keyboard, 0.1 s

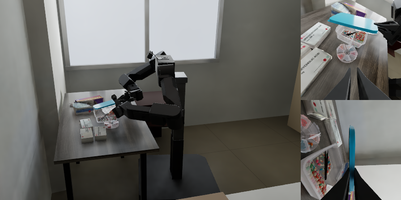R -240 680 1841, -91 14 -38, -20 -97 12, 8. L -210 678 1628, -37 50 78, 77 -31 56, 11. Base. Camera 829, 0 34 94, 100 0 0

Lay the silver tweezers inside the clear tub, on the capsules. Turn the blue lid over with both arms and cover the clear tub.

R> a1 f4 w7 i3 e1 j1 x8 L> d2 r1 w1 k3 e2 j2
